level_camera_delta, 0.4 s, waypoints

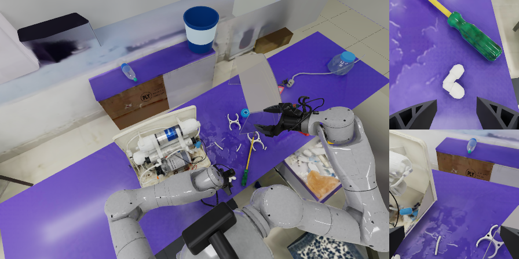R 280 665 394, -67 58 47, 59 3 81, 89. L 164 949 213, 45 86 22, 45 -1 -89, 45. Camera 1018, 0 89 46, 100 0 0

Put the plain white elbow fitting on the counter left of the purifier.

R500500500500500500499 L525552518501498501499
